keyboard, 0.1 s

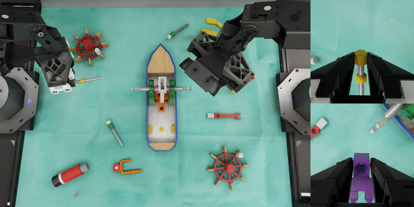R 131 542 170, -15 97 -19, -72 2 70, 17. L -249 600 179, -2 96 -28, -21 27 94, 13. Camera 687, -1 98 19, 100 1 0

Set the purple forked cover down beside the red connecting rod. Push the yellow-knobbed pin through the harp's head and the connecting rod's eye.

R> a1 s14 q2 x15 L> d11 r8 s4 k1 e1 x13
